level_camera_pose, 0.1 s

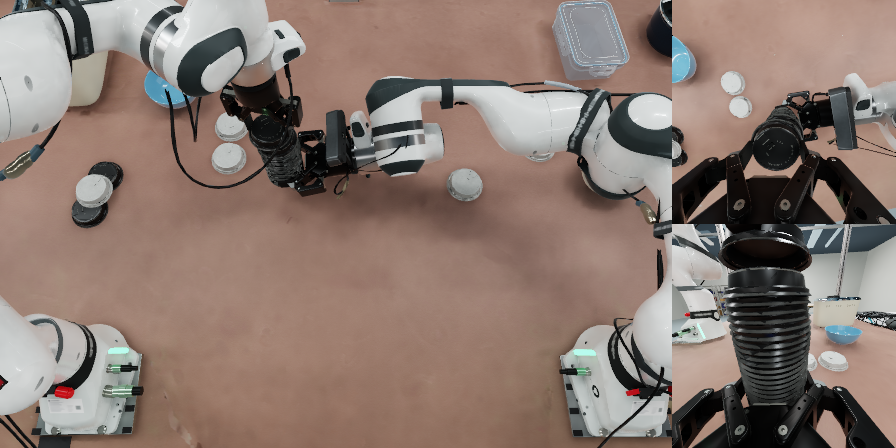R -135 953 506, -97 26 -1, -1 1 100, 84. L -138 801 508, 4 100 -2, 97 -4 -22, 74. Camera 1034, -1 93 36, 100 1 0
R466738377403526499499501600084 L466700377504600498597496478074

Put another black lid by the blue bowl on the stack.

R466738377403526499499501600073 L467701377500600500598500479034
